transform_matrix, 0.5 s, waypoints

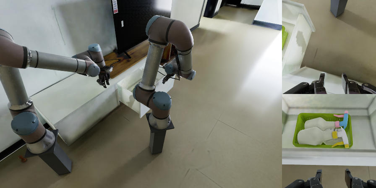R 436 -581 402, 27 22 -94, 62 -78 0, 47. L 333 -49 541, -8 -9 -99, -80 60 1, 36. Camera -603 -117 1314, 70 -16 -69, -22 -98 0
right matrix: 0.738 0.620 0.266 0.436 0.582 -0.784 0.215 -0.581 0.342 -0.004 -0.940 0.402; gripper: 0.047
left matrix: -0.597 -0.798 -0.076 0.333 -0.793 0.602 -0.090 -0.049 0.117 0.006 -0.993 0.541; gripper: 0.036

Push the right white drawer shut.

right matrix: 0.736 0.623 0.264 0.462 0.583 -0.782 0.218 -0.559 0.342 -0.007 -0.940 0.391
left matrix: -0.598 -0.798 -0.076 0.333 -0.793 0.602 -0.090 -0.049 0.117 0.006 -0.993 0.541
